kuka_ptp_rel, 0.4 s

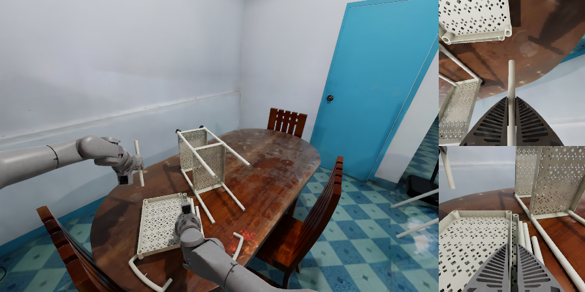R joints -30 10 -48 -58 23 -16 -31, 654 175 52, 83 24 -50, 28 -96 0, 16. L joints -25 61 87 -79 75 -25 -31, 784 415 227, 73 13 -67, -17 98 -1, 13. Base. Camera 45 24 728, 89 -1 -45, 0 -100 1

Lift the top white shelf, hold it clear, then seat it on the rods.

R: PTP_REL {A1 0.08, A2 -0.06, A3 -0.21, A4 0.22, A5 -0.01, A6 0.12, A7 0.44}
R: GRIP(0.0)
L: GRIP(0.0)
